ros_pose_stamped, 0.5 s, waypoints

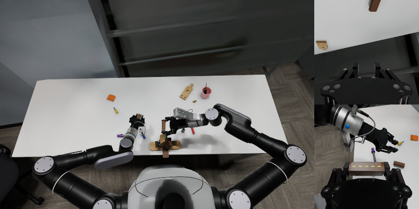R 346 -2 285, 3 89 -45, 99 -8 -10, 57. L 447 139 188, 82 -21 -53, 32 94 13, 27. Camera 59 29 1159, 43 0 -90, -5 -100 -2
right_pose: {position: {x: 0.3458, y: -0.0016, z: 0.2845}, orientation: {x: -0.644, y: -0.558, z: -0.356, w: 0.383}}
right_gripper: {position: 0.0574}
left_pose: {position: {x: 0.4471, y: 0.1385, z: 0.1877}, orientation: {x: 0.172, y: 0.857, z: -0.023, w: 0.485}}
left_gripper: {position: 0.0272}

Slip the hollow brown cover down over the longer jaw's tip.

right_pose: {position: {x: 0.3038, y: -0.0010, z: 0.2600}, orientation: {x: -0.621, y: -0.633, z: -0.324, w: 0.329}}
right_gripper: {position: 0.0170}
left_pose: {position: {x: 0.4263, y: 0.1625, z: 0.1828}, orientation: {x: 0.083, y: 0.918, z: -0.019, w: 0.386}}
left_gripper: {position: 0.0282}
